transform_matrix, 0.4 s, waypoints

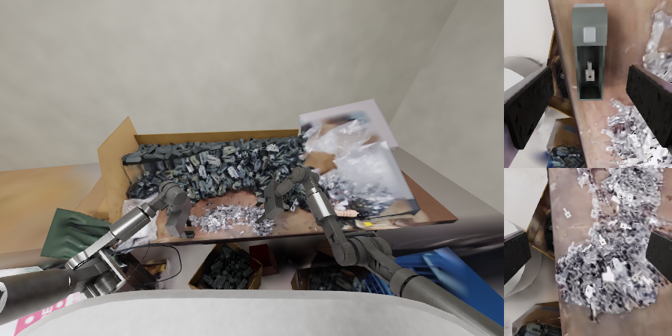R 586 -31 126, 2 49 -87, 100 -2 1, 94. L 528 332 54, 0 -1 -100, 100 -4 0, 57. Base. Camera 58 1 858, 77 0 -64, 1 -100 1
right matrix: 0.013 1.000 0.018 0.586 0.869 -0.020 0.494 -0.031 0.494 0.010 -0.869 0.126; gripper: 0.094
left matrix: 0.043 0.999 0.002 0.528 0.999 -0.043 -0.007 0.332 -0.007 0.003 -1.000 0.054; gripper: 0.057
base: 0.000 0.000 0.000

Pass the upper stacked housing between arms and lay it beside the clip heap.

right matrix: 0.012 1.000 0.019 0.586 0.870 -0.020 0.493 -0.031 0.493 0.011 -0.870 0.126
left matrix: 0.043 0.999 -0.001 0.527 0.999 -0.043 -0.006 0.332 -0.006 0.000 -1.000 0.073; gripper: 0.058
